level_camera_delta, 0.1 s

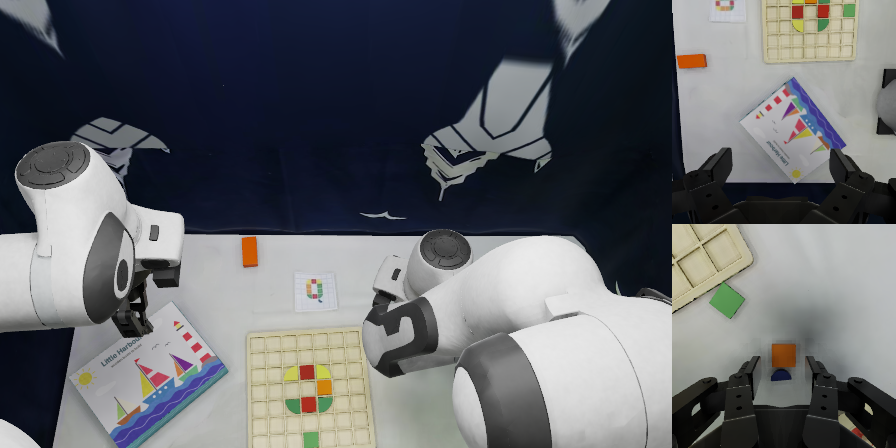R 150 1057 358, 0 100 0, 41 0 91, 40. L -267 805 315, 1 100 -3, 5 -3 -100, 85. Camera 1103, 0 88 48, 100 0 0

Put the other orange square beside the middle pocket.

R500500500500500500499
